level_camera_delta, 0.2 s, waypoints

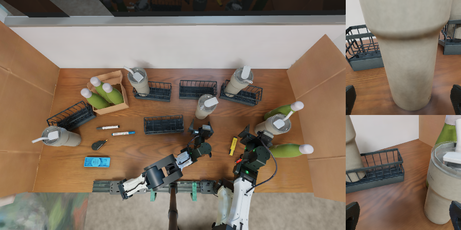R 413 769 136, 48 31 82, 87 1 -50, 90. L 160 884 207, 15 13 98, 98 9 -16, 90. Camera 981, 0 96 27, 100 0 0

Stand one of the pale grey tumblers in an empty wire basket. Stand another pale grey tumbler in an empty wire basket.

R502488501503500498501 L508485506502499492501
